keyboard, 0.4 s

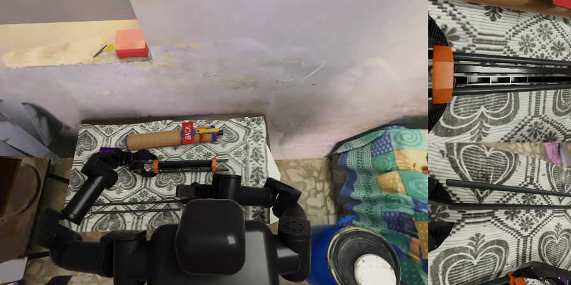R -152 1095 139, -62 79 -2, -3 0 100, 21. L -299 1123 290, 54 84 2, 3 1 -100, 68. Camera 1153, -1 94 35, 100 1 0

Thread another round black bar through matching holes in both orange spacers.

R> a8 f5 s6 L> x17
